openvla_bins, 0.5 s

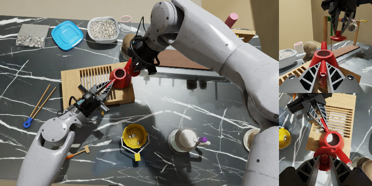R -19 -87 735, -43 42 80, -35 -90 28, 15. L -108 -34 777, 63 -67 39, 77 62 -17, 9. Camera 854, 4 -30 -95

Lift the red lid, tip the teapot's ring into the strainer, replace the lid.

97 124 125 128 122 108 0 128 128 128 128 128 128 0
